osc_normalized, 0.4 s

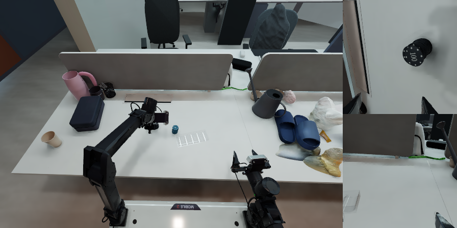R 253 -287 164, 100 8 -5, 8 -100 3, 88. L 466 182 166, 60 -1 -80, -80 2 -60, 59. Camera -62 52 844, 64 2 -77, 2 -100 -1

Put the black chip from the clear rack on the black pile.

[0.000, 0.000, 0.000, 0.000, 0.000, 0.000, -1.00, 0.006, -0.001, -0.009, 0.000, 0.000, 0.000, -0.36]
